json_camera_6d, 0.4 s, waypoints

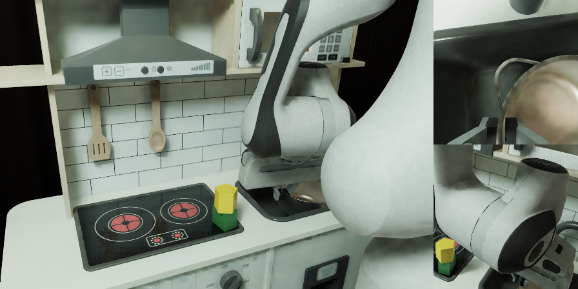R 140 105 784, -7 86 50, 96 -8 28, 5. Camera 397, 4 -92 -39
{"arm": {"position": [0.140, 0.105, 0.784], "rotation": [-0.282, -0.496, 0.821, 0.957, -0.084, 0.277], "gripper": 0.005}}

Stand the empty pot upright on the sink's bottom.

{"arm": {"position": [0.135, 0.119, 0.800], "rotation": [-0.290, -0.487, 0.824, 0.955, -0.091, 0.283], "gripper": 0.000}}
